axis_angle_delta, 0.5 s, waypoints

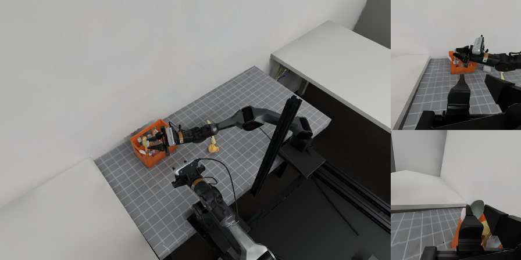R 388 305 188, 43 90 -1, 88 -41 25, 31. L 180 284 239, 92 -9 -38, -10 -99 0, 46. Camera -286 585 1197, 47 -39 -79, -63 -78 0

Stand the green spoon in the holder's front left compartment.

right position: 0.9 -0.4 -1.8; rotation: 0.26 0.26 -0.93 1.4; gripper: 0.0
left position: 0.0 0.0 -0.1; rotation: -0.12 -0.99 -0.06 0.5; gripper: 4.7
